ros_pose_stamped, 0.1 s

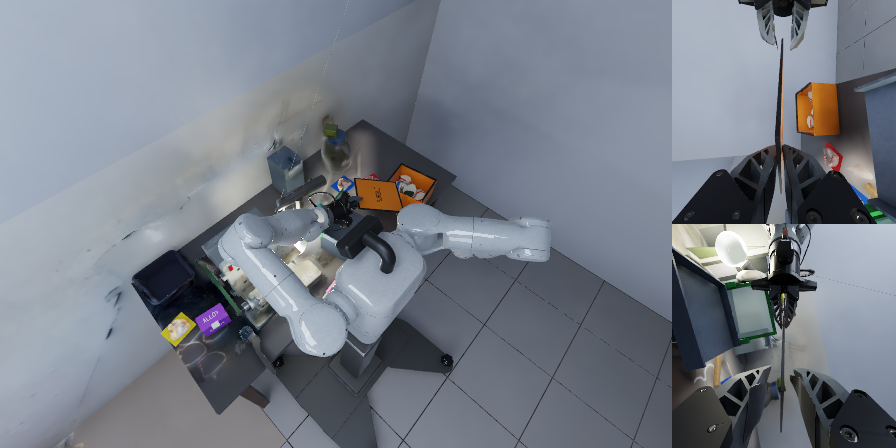R 136 -363 253, 96 27 7, 0 -23 97, 26. L 278 -286 272, -14 -96 -23, 0 23 -97, 3. Camera -181 348 1260, 38 -41 -83, -72 -69 1
right_pose: {position: {x: 0.1360, y: -0.3627, z: 0.2530}, orientation: {x: 0.472, y: 0.494, z: 0.627, w: 0.374}}
right_gripper: {position: 0.0258}
left_pose: {position: {x: 0.2783, y: -0.2856, z: 0.2715}, orientation: {x: -0.046, y: -0.782, z: 0.619, w: 0.056}}
left_gripper: {position: 0.0030}

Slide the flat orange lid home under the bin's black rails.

right_pose: {position: {x: 0.1471, y: -0.3591, z: 0.2550}, orientation: {x: 0.468, y: 0.495, z: 0.629, w: 0.374}}
right_gripper: {position: 0.0263}
left_pose: {position: {x: 0.2782, y: -0.2856, z: 0.2714}, orientation: {x: -0.046, y: -0.782, z: 0.619, w: 0.055}}
left_gripper: {position: 0.0000}
